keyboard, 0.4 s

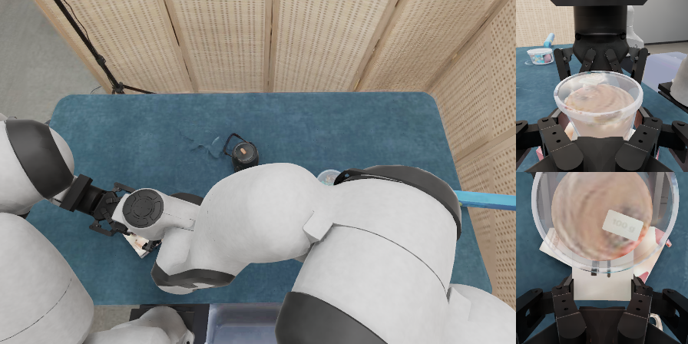R -269 791 146, -21 97 7, 34 1 94, 56. L -333 758 168, 91 25 -33, -34 0 -94, 71. Camera 854, 0 93 37, 100 0 0

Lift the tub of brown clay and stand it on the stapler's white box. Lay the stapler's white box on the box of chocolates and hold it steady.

R> x40 L> r2 z14
